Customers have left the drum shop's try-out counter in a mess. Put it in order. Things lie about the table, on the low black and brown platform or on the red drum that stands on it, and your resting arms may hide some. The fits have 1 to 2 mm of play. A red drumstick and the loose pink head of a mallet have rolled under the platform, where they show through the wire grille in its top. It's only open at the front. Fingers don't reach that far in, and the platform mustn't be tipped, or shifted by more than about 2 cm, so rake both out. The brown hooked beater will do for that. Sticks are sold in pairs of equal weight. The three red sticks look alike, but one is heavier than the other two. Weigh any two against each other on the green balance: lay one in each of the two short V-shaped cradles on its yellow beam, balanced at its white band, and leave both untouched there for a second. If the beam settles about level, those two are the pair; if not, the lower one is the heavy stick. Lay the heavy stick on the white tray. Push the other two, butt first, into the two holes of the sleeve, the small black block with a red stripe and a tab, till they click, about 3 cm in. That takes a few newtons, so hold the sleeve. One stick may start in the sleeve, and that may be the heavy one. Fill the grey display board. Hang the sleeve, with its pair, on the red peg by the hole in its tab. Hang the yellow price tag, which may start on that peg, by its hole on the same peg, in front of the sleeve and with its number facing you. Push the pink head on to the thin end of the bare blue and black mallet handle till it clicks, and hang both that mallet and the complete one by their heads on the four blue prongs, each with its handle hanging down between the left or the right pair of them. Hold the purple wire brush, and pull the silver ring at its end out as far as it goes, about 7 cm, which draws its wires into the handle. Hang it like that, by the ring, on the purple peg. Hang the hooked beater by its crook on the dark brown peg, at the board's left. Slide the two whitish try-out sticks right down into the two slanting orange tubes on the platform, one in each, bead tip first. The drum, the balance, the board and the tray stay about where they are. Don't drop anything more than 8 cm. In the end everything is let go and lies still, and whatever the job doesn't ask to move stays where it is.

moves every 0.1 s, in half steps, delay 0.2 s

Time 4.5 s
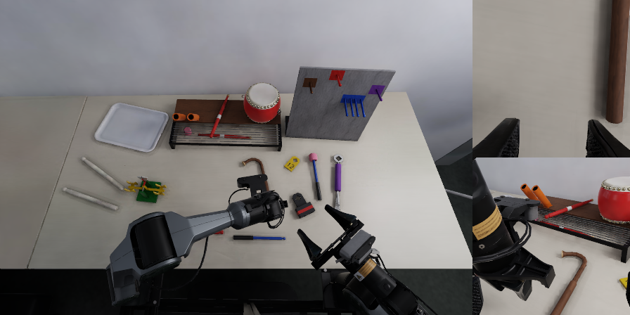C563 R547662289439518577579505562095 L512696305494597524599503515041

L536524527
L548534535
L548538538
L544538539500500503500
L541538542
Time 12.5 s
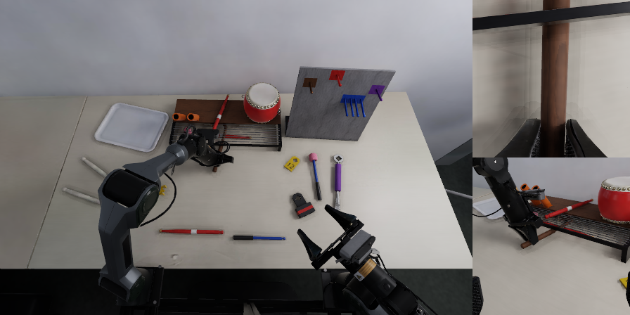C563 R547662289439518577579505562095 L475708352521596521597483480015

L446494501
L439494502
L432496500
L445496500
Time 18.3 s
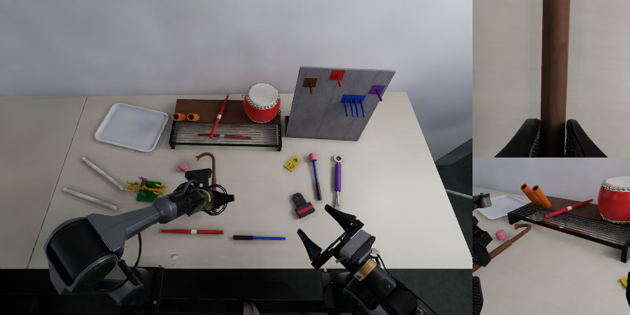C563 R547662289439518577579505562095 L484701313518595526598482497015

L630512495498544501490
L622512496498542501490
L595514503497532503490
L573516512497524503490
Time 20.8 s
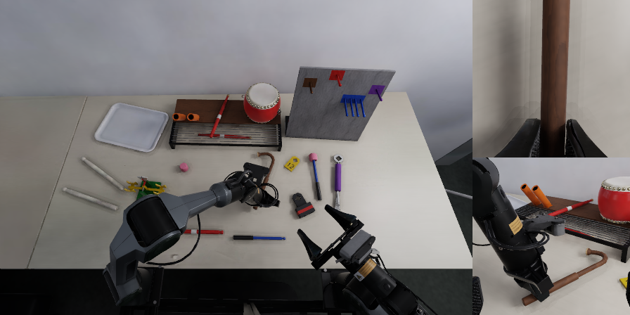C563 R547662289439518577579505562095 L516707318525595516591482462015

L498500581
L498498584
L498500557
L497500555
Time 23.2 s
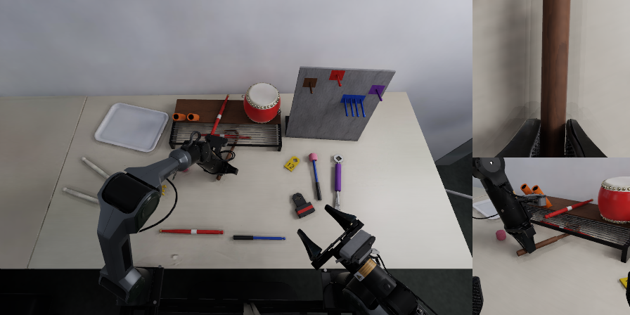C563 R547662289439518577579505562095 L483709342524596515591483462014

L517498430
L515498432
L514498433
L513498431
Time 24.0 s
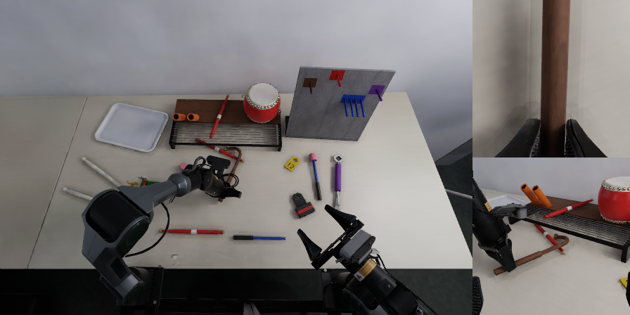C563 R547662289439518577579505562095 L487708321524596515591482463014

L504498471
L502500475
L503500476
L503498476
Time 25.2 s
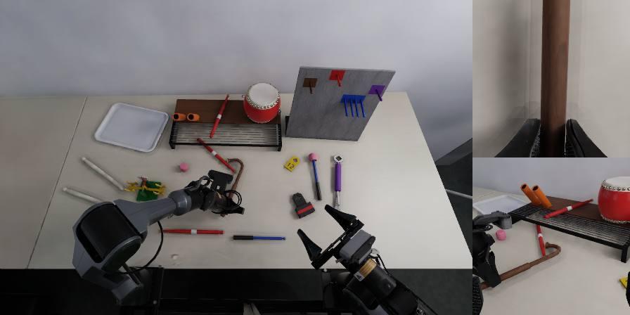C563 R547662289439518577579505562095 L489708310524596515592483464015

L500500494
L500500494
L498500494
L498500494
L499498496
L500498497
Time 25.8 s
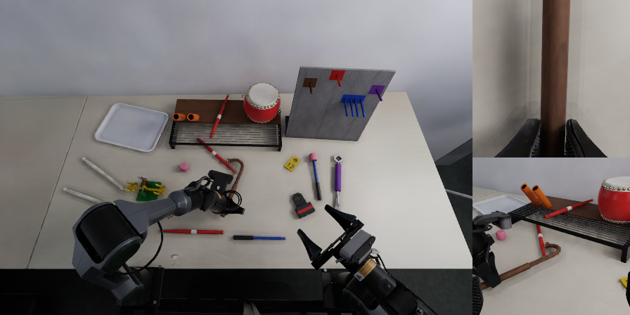C563 R547662289439518577579505562095 L488708310524596516592483464015

L500498497
L500498497
L499498496
L499498496
L500500497
L500500497
hold
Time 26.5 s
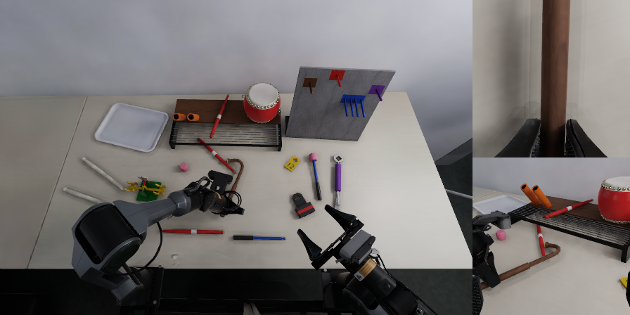C563 R547662289439518577579505562095 L488708310524596516591483463015

R517466523503516500500 L500496500500502500490
R536432545504532499500 L500494506
R552402564507544499500 L501474510
R558392571510546499500 L502456512
R562398573510546499500 L525444526511506491490
R566404575510546497500 L543442542522510486490
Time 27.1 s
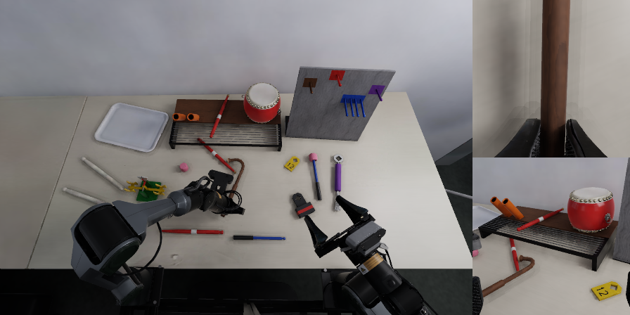C563 R554651297456517588590505544095 L489705311525596516591483462015

R575410576509544495500 L569442559537512476490
R579412574509544495500 L590438575551516470490
R556440550507530496500 L604428582561516467490
R528466526506514498500 L608424584561514467490
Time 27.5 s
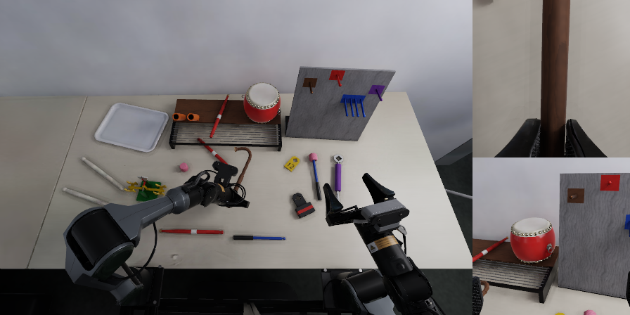C563 R566636309481515597598503519095 L498697319535589529587481454015

R508488509 L606424581561510469490
R502494506 L603426581558510472490
R502494506 L600428580559506476490
R501492504 L599432579554502477490
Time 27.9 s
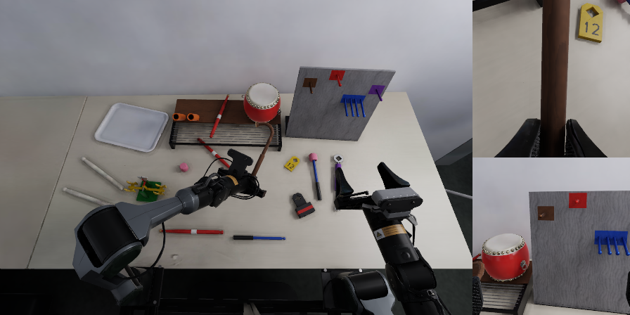C563 R569633312487513598599502513095 L515686332553568552579483441015

R501494504 L596442579551498480490
R501494504 L593450578548496483490
R501494504 L593466578547492484490
R501494504 L592478580546490487490
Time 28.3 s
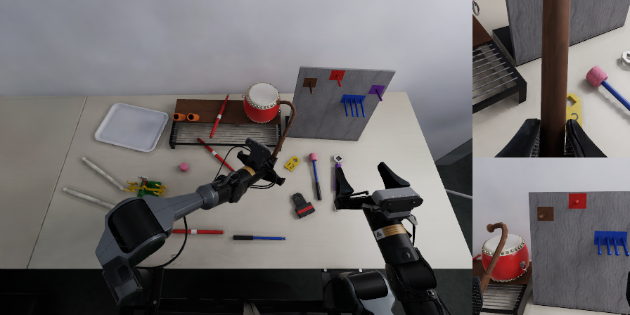C563 R569633312487513598599502513095 L531677345560544567577492437015

R501494504 L593494581551482488490
R501494504 L591508583555478487490
R501494504 L572522572552474490490
R501494504 L551532559546472492490
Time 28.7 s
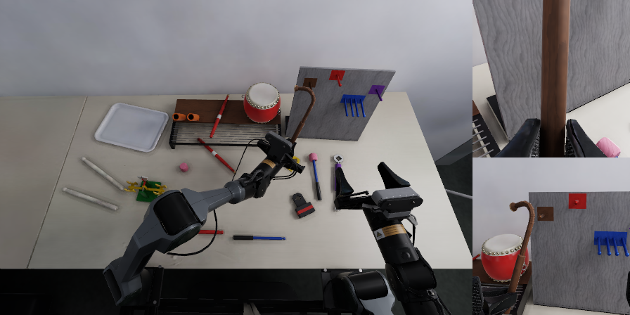C563 R569633312487513598599502513095 L547677359557520580581504442015

R501494504 L528526545535476494490
R501494504 L513516534524480498490
R501494504 L502502524514488498490
R500494503 L500494518509494498490
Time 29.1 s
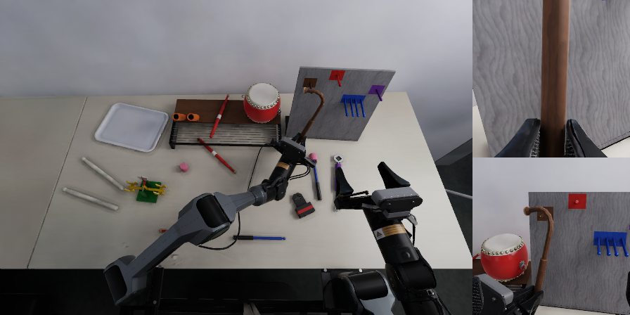C563 R569633312487513598599501513095 L554685367547502588588514454015

R501496502 L500490513
L501490510
L500492506
L498494504
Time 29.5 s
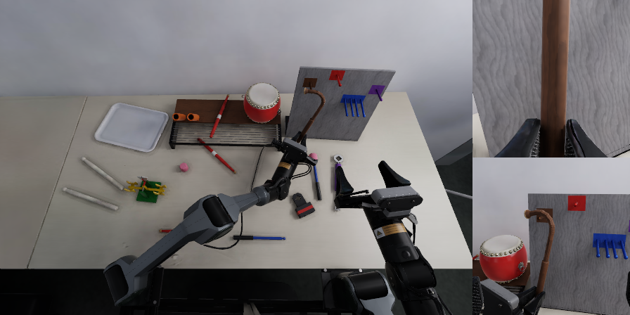C563 R569632312488513598599501512095 L555685369545499589588515455015

L498494504
L498494504
L498494504
L498494504
L498494504
L498496504
L498498504
hold
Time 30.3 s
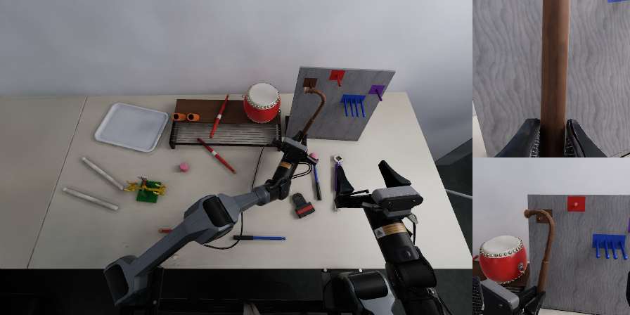C563 R569632312488512598599501512095 L555684369545498589588514455015

hold
L497498503
L497500503
L497500503
L497498503
L497498503
L497500503
L497500503
L497498503
L497498503
L497498503
L497500503
L497500503
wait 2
L492498506
L491498511499496498490
L489498512
L493500514
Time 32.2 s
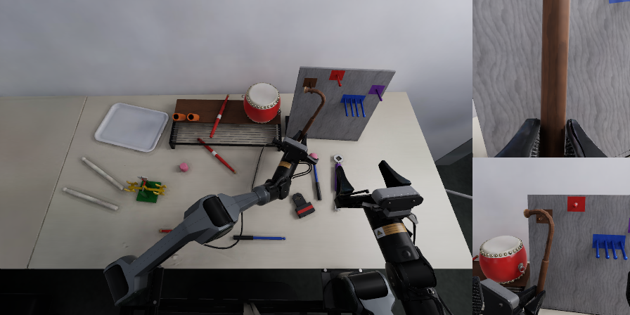C563 R569632312488512598599501512095 L555684370545498589589514456015

L496502514
L498502513
L500506513
L505508515
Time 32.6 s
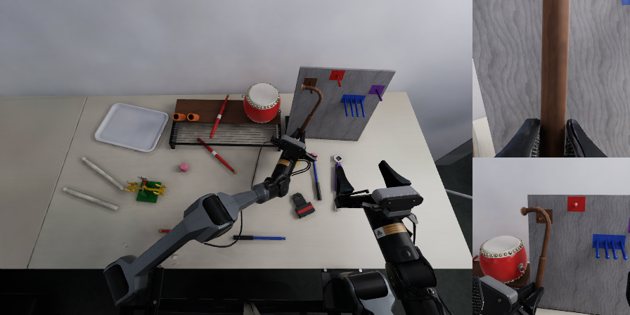C563 R569632312488512598599501512095 L553683372543497590590514458015

L505508512
L503508513
L505510515
L503508513
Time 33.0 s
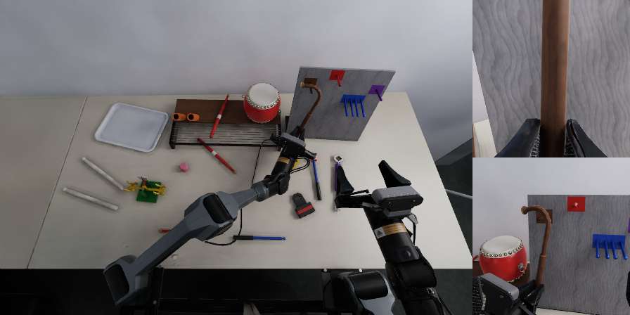C563 R569632312488512598599501512095 L553684374543497590590514458015

L503508513
L505510515
L503508513
L503512510
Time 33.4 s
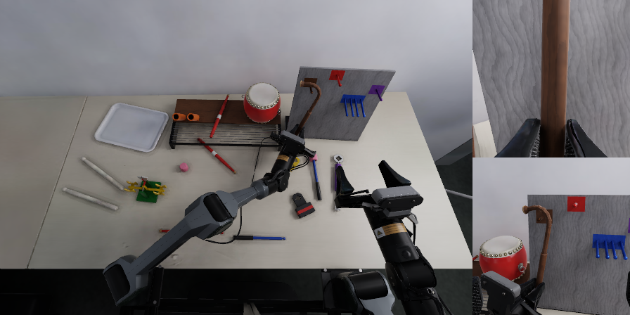C563 R569632312488512598599501512095 L554684377543497590590514458015

L505516506
L505518503
L506522498
L504516499
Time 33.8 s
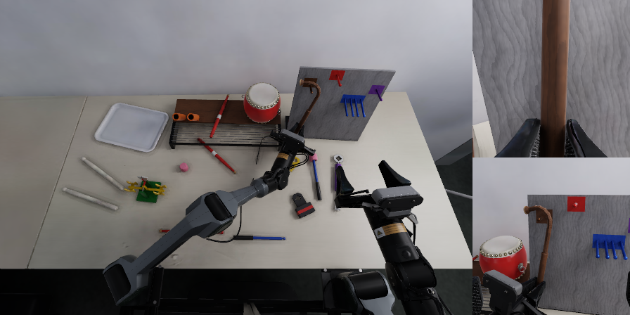C563 R569632312488512598599501512095 L554686378543497590590514458015

L504510499
L504504499
L505502496
L503502497
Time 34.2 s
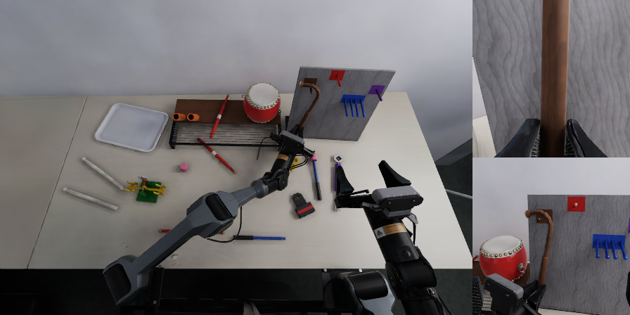C563 R569632312488512598599501512095 L554687378543497590590514458015

L503502497
L503504497
L503504497
L503502497
L503504497
L503504497
L503502497
L503502497
L503502497
L503504497
L503504497
L503502497
L503502497
L503502497
L503502497
L503504497
L503502497
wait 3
R505510515489502499500 L502502499500500500514
R510520531477506498500 L502500499500500500512
R520544554456512495500 L502500499500500500509
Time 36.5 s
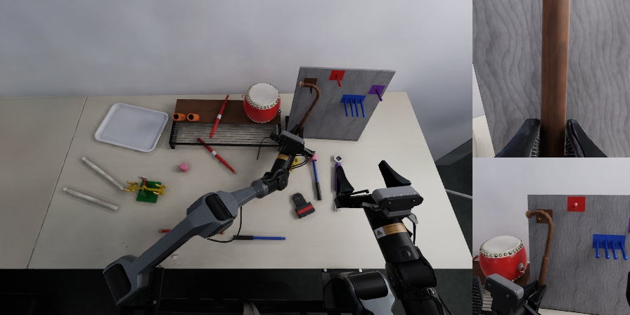C563 R569632313488513598599501512095 L554688378543498590589514457016

R527566569441516495500
R533584572431518496490
R534592568429518497490
R536602561429518500488 L498500491
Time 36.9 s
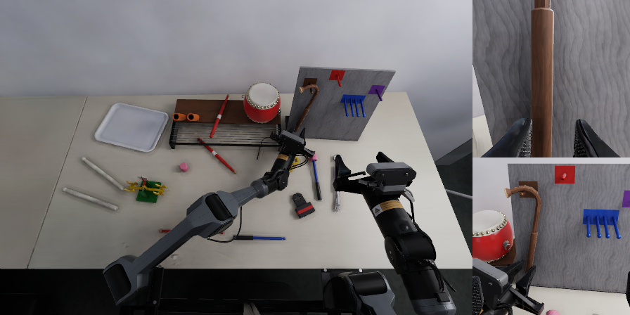C563 R573640324496539592600500505091 L554688378543498590589514458025

R537608553428516501492 L494500481
R536614543426516503489 L482502460
R535618535426514503492 L473498444
R535620525427514504489 L470474434505502496500
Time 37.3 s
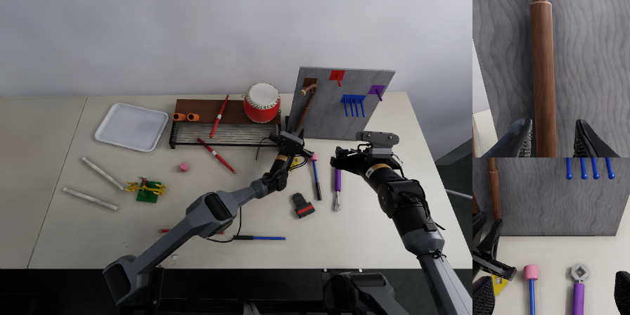C563 R579657336504572569600500495075 L551689377542500591590514458025

R534624518427512507492 L468452435505504496500
R531626505427512510492 L455420444505506493500
R529628497428512511495 L444396450505508493500
R522608486438510511500 L435388448503508492500
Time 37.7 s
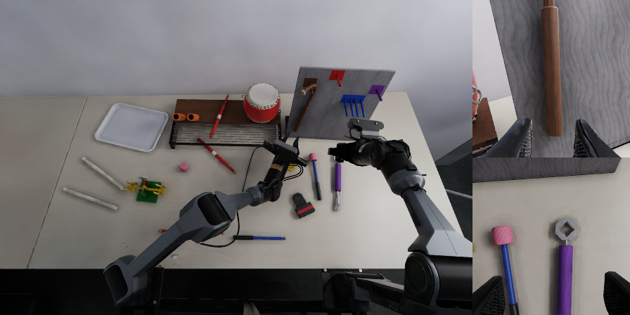C563 R585677341505594535599499487063 L545685367543501590589514457025

R518588482448510510500 L428390446502508493500
R510556481462506508500 L417404442502508493500
R506536482473504505500 L410414440500506494500
R501518483483502504500 L406426439500506494500
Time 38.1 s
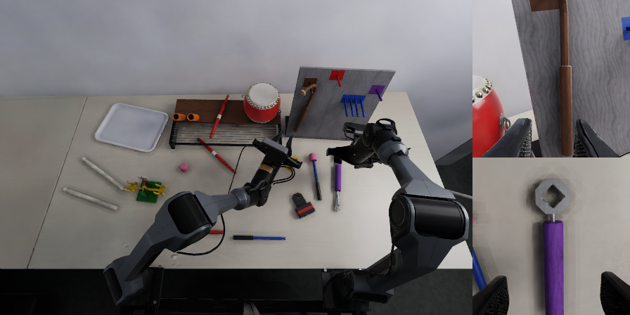C563 R589694341501600506598500482060 L535666357547499588587512453025

R500506484488500502500 L406432436498508494500
R498500486493500501500 L408432432496510493500
R497498487 L409434430495512491500
R497498487 L414438426492514494500
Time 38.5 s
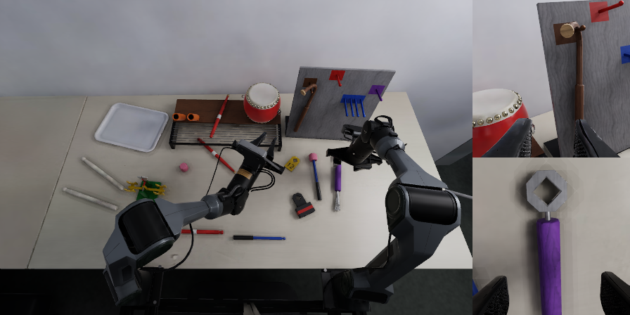C563 R589696341500600502598500481060 L519653346551499586586508450025

R498498486 L418442425490516495500
R497498487 L420446421489518496500
R498498488 L421450420487518498500
R498498488 L420458416487518500500
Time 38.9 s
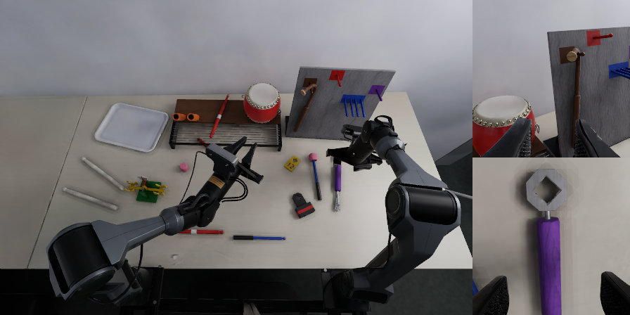C563 R589696341500600501598500481060 L504641334557499582582502443025

R498498488 L420462413487518503500
R498498488 L416472411488514508500
R498498488 L412480409489512512500
R498498488 L404496411490506516500
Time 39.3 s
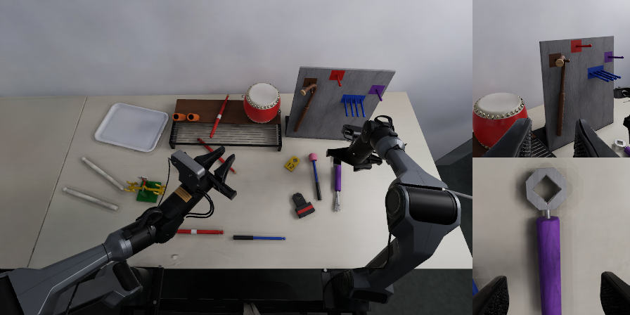C563 R589696341500600501598500481060 L490631319565503576576497435025

R498498491 L400512414490500519500
R499498493 L412524431493496519500
R499498496 L426530447493494516500
R499498496 L447524466495494512500
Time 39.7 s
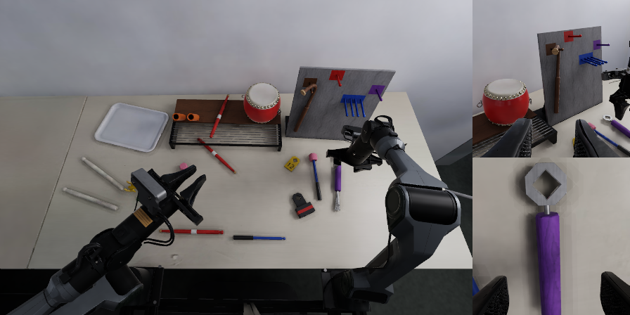C563 R589696340500600500598500481060 L474628304566509574575500434025

R497498497 L465524480496494511500
L481516490498496507500
L490512498500498506500
L497510503
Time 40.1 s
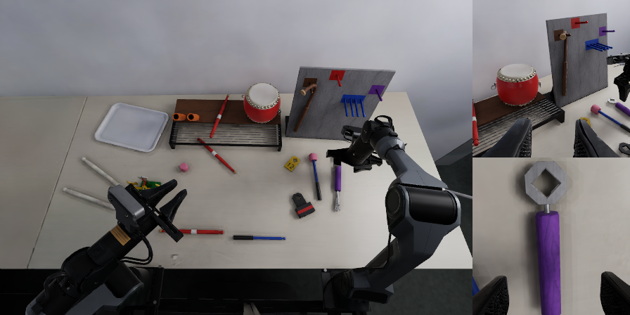C563 R589696340500600500598500481060 L467630299564513576576503435025

R500498497 L498508504
L498508504
L498508504
L498508504
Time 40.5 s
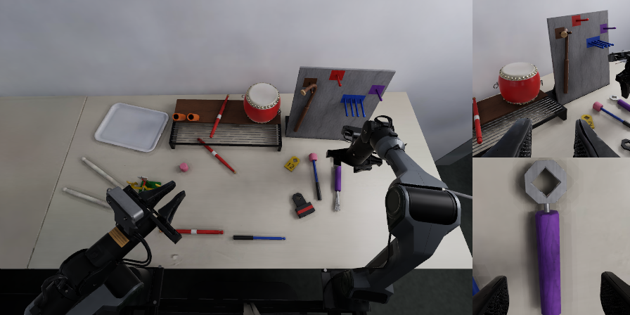C563 R589696339500600499598500481060 L466630299564513576576503435025

L500508503
L500508503
L500508503
L500508503
L500508503
L500508503
L500508503
L500508503
L500506503
L500506503
L500506503
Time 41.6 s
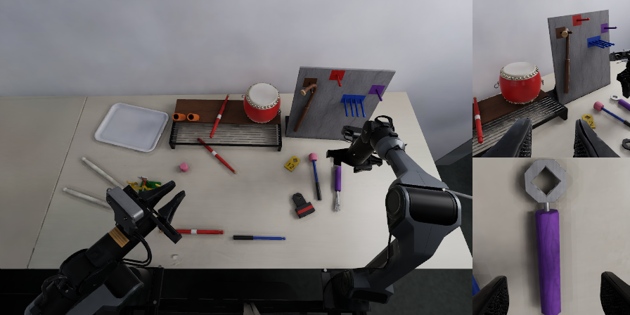C563 R589696339500600499598500481060 L466630299564513576576504436025

L500506503
L500506503
L500506503
L500506503
L500506503
L500506503
L500506503
R503512521 L500506503
R505526543 L500506503
R508536562 L500504503
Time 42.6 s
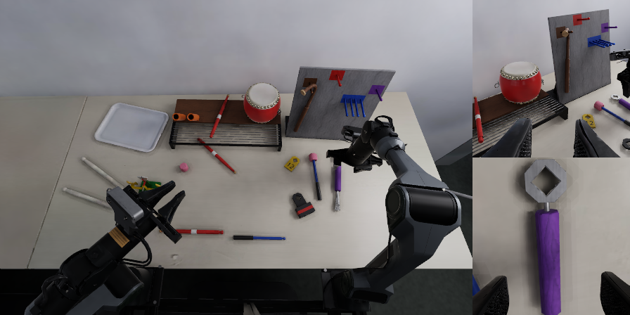C563 R589696340500600500598500481060 L466631299563513576576504436025

R509544566 L500504503
R508544564 L500504503
R508544562 L500504503
R505546543 L501504502
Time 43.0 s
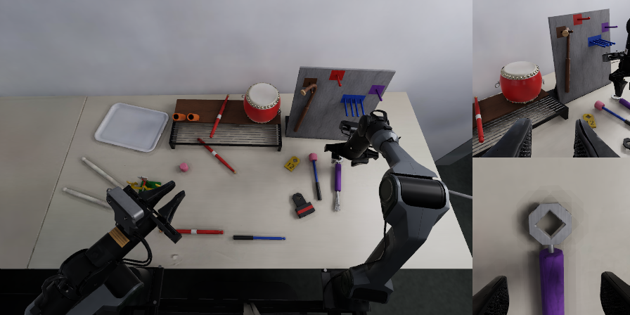C563 R590702350500600500598500481060 L466631299563513576576504436025

R502546527 L501504502
R500544513 L501504502
R501542510 L501504502
R500528513 L501504502
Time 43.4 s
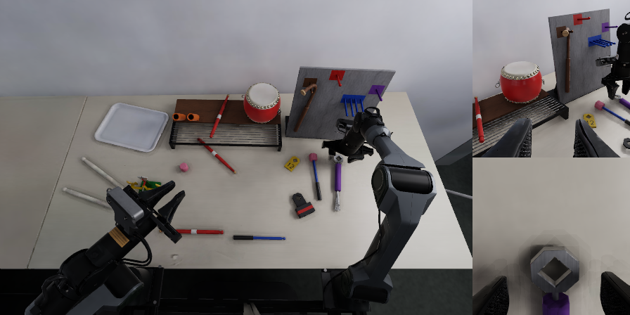C563 R590708353500600497598500481060 L466631299563513576576504436025

R501520510 L501504502
R501514507501502502460 L501504502
R502514506501502502460 L501504502
R502512506501500502460 L501504502
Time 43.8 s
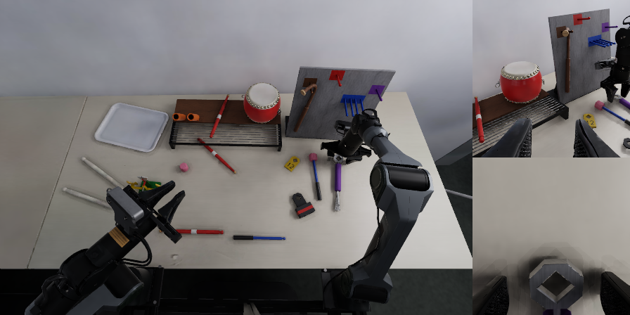C563 R590710354500600498598500481046 L466631299563513576576504436025

R501512507503500500469 L501504502
R500512506503500500469 L501504502
R500512506503502500469 L500504503
R501498507 L501516507487496500500
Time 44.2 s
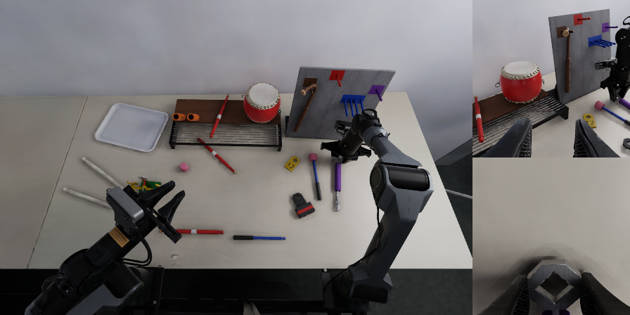C563 R590710354500600498598500481033 L466631299563513576577504436025

R500484506 L502528512475494498500
R497464490 L504548517454490495500
R495444473 L506556519439488494500
R477440451501500504490 L510560515430486489507
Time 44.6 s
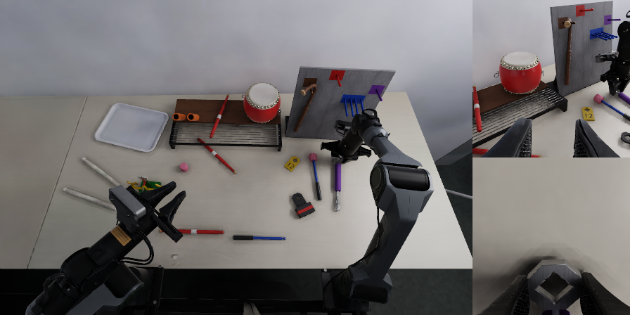C563 R590709354500600499598500481033 L466635300561522576578497438025

R461448436501498507490 L514560507427486486507
R427456442500496516490 L520554499426488484508
R397458453501494520490 L523550493426488481505
R379458466504494526490 L527540488428490480507
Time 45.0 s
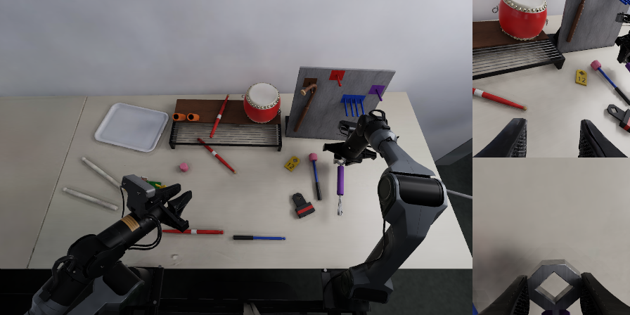C563 R586699345497600499598503481033 L468645302557547567582470451034

R371456468503494529490 L531534484428490477505
R371456468502494530490 L536522480428492474506
R371456468502494530490 L540514479430492473500
R369456467501494528490 L537506482440494475500
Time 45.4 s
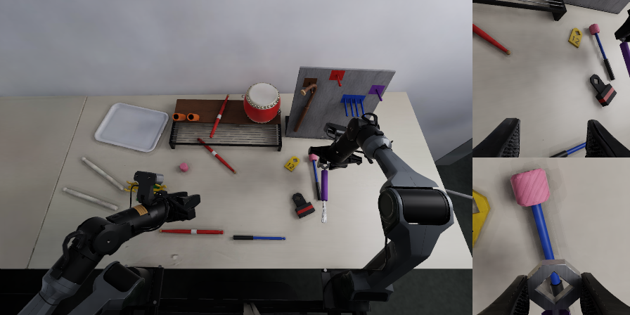C563 R566692339483598501597517485033 L471652300560565547580446473042

R369456467501494528490 L534500484449496477500
R369456467502494530490 L525496492464498483500
R371456466502496530490 L519494494477498488500
R371454466502496530490 L512494498486500493500
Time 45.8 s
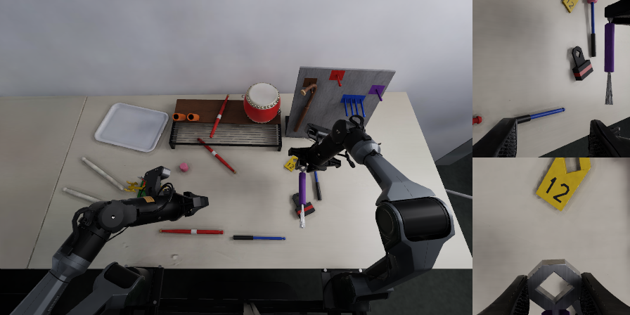C563 R545685334468595501594532489033 L476654297566569529573432495044

R369454470503496529490 L508494501493500495500
R370452471503496529490 L506496500
R371452476505496530490 L504496502
R371450478506498532490 L504496502
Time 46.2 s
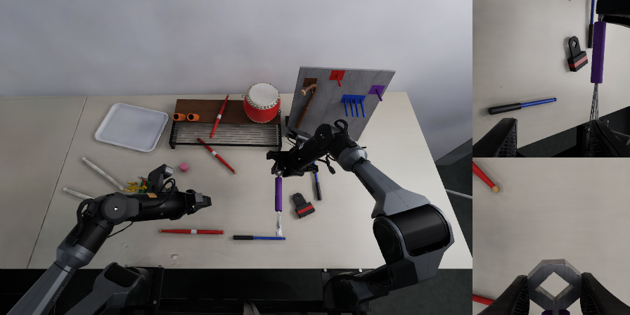C563 R524679327454589498589546493033 L477654297567569525572431499044

R368446481507498530490 L504496502
R367442482509498532490 L504496502
R367440482509498532490 L504496502
R386450487506500529490 L504496502
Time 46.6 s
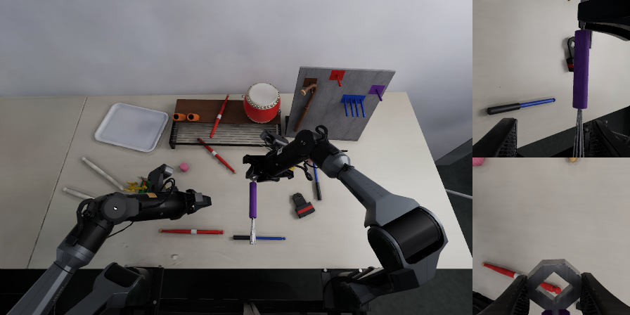C563 R503672321441581497581559496033 L477654297567569526572430500044

R406460491504500523490 L504496502
R433476499503502516490 L504496502
R453486506502502512490 L503498500
R472494511501504507490
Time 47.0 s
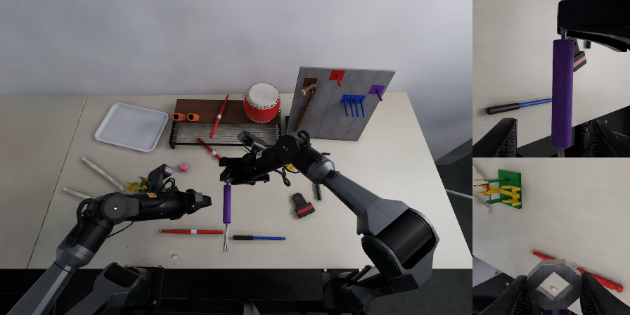C563 R487665316431573497573569500033 L478654297568569525571430500044

R482496513
R488498513
R489498515
R490498513
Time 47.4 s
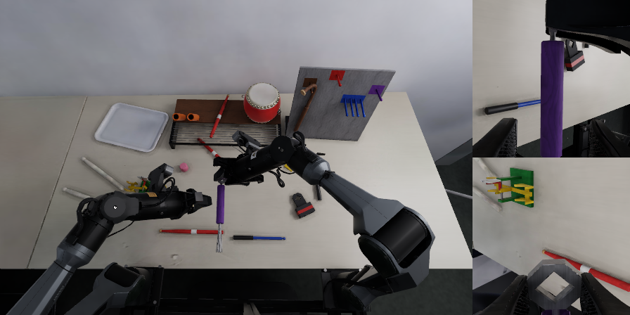C563 R485664316430571497571570499033 L478654297568569525571430499044

R490498513
R490498513
R490498513
R490498513
R490498513
R491500511
R494500505
hold
